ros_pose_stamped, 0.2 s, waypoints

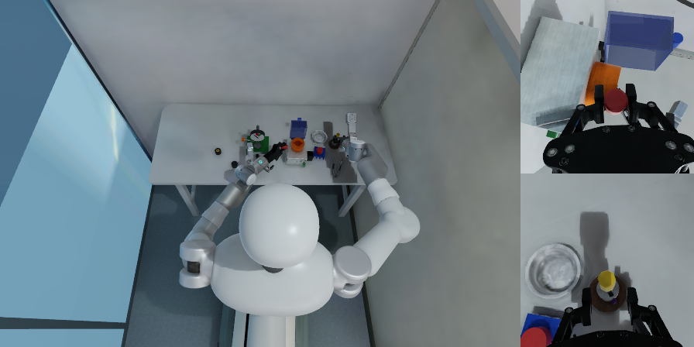R 692 -310 100, 74 6 -67, 7 -100 -1, 35. L 614 -32 108, 75 -63 -20, 27 1 96, 20. Camera -165 26 1303, 46 3 -89, 7 -100 0
right_pose: {position: {x: 0.6919, y: -0.3101, z: 0.0996}, orientation: {x: -0.914, y: -0.029, z: -0.404, w: 0.019}}
right_gripper: {position: 0.0352}
left_pose: {position: {x: 0.6143, y: -0.0323, z: 0.1075}, orientation: {x: 0.669, y: 0.390, z: 0.215, w: 0.595}}
left_gripper: {position: 0.0197}

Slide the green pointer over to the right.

right_pose: {position: {x: 0.6928, y: -0.3083, z: 0.0995}, orientation: {x: -0.911, y: -0.030, z: -0.411, w: 0.018}}
right_gripper: {position: 0.0363}
left_pose: {position: {x: 0.6156, y: -0.0316, z: 0.1099}, orientation: {x: 0.670, y: 0.390, z: 0.213, w: 0.594}}
left_gripper: {position: 0.0404}
